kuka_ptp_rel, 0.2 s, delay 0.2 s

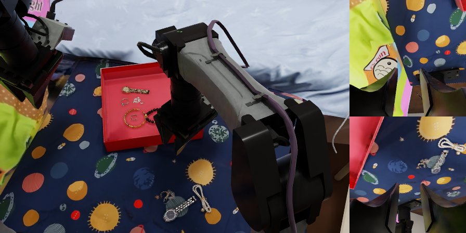R joints 30 111 96 -79 0 71, 277 -30 114, -5 -3 -100, -65 -76 5, 33. L joints 2 99 102 -86 -1 22, 298 257 202, 12 2 -99, -33 -94 -6, 35. Camera -47 -71 708, 55 7 -83, 12 -99 0

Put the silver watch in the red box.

R: PTP_REL {A1 1.29, A2 -4.45, A3 -11.61, A4 7.25, A5 -0.04, A6 3.26}
R: GRIP(32.5)
L: GRIP(35.2)
